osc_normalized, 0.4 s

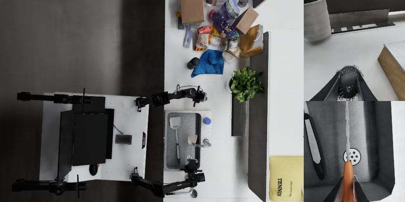R 426 -157 87, 3 35 -93, 100 -3 2, 17. L 509 369 78, 90 -17 -40, -18 -98 0, 28. Camera 67 349 2000, 2 -1 -100, 100 6 1

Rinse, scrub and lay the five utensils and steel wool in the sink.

[-0.120, -0.076, 0.115, 0.054, 0.089, -0.076, 1.00, 0.034, -0.168, 0.470, 0.010, 0.028, -0.030, 1.00]
